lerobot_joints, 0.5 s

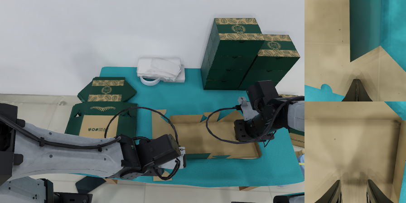R joints 9 83 38 -36 1 4, 240 -273 23, 15 1 -99, 9 -100 0, 29. L joints -68 97 43 -13 -17 24, 169 12 17, 41 -25 -88, -91 -8 -40, 0. Camera -22 6 623, 55 5 -83, 5 -100 -3
{"right_j1.pos": 9.3, "right_j2.pos": 83.3, "right_j3.pos": 38.1, "right_j4.pos": -35.7, "right_j5.pos": 0.8, "right_j6.pos": 4.0, "right_grip.pos": 30, "left_j1.pos": -68.5, "left_j2.pos": 97.0, "left_j3.pos": 43.1, "left_j4.pos": -12.5, "left_j5.pos": -16.9, "left_j6.pos": 23.6, "left_grip.pos": 0}

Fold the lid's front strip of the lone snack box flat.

{"right_j1.pos": 6.2, "right_j2.pos": 83.2, "right_j3.pos": 37.3, "right_j4.pos": -35.2, "right_j5.pos": 0.5, "right_j6.pos": 1.6, "right_grip.pos": 82, "left_j1.pos": -68.4, "left_j2.pos": 98.9, "left_j3.pos": 42.1, "left_j4.pos": -9.8, "left_j5.pos": -16.5, "left_j6.pos": 23.9, "left_grip.pos": 0}
